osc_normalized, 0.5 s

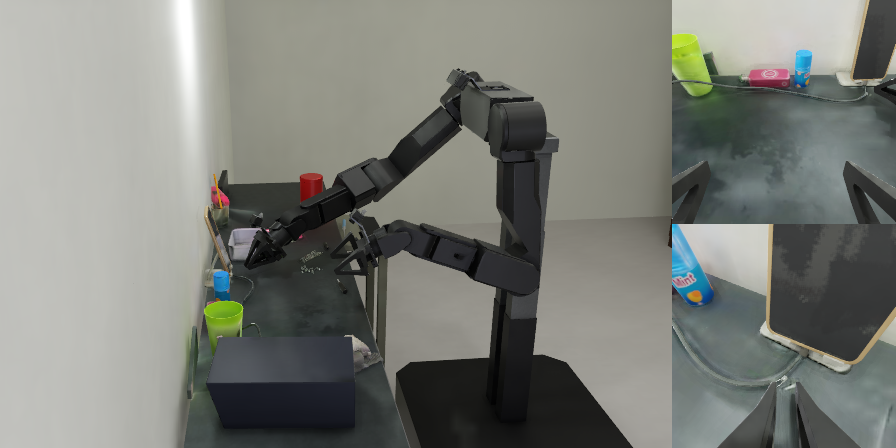R 660 10 35, 73 41 -55, 49 -87 0, 14. L 438 234 128, 92 2 -39, 1 -100 -2, 99. Camera 586 1792 799, -9 -94 -34, -100 9 0

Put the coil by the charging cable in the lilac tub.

[0.016, 0.024, -0.105, -0.001, 0.004, -0.002, 0.79, 0.000, 0.000, 0.000, 0.000, 0.000, 0.000, -0.98]
